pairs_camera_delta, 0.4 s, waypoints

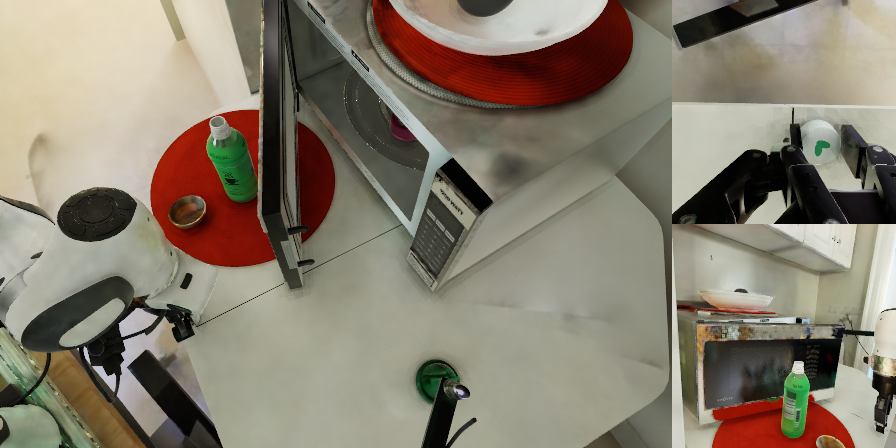R -256 156 729, -6 49 87, -49 -78 40, 29. Camera 737, -1 -46 -89

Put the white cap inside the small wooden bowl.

position x=-20 y=-162 z=+19 rotation rx=+0.4 ry=+10.9 rz=+14.2 grip=-29
